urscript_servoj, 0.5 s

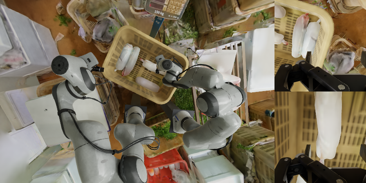R joints 7 52 16 -119 -51 164 -6, 447 37 -89, -1 0 -100, -96 27 1, 87. L joints -4 -10 42 -134 8 126 40, 382 519 287, 0 -1 -100, 11 99 -1, 87. Camera 391 242 1051, -18 -2 -98, 9 -100 0
servoj([0.1262, 0.9015, 0.2720, -2.0813, -0.8889, 2.8593, -0.1123]) # right
rq_move(2) # right
servoj([-0.0655, -0.1677, 0.7264, -2.3462, 0.1396, 2.2060, 0.6901]) # left
rq_move(1) # left

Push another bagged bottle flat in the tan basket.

servoj([0.2158, 1.0632, 0.2043, -1.9301, -0.8991, 2.8053, -0.0804]) # right
rq_move(0) # right
rq_move(0) # left
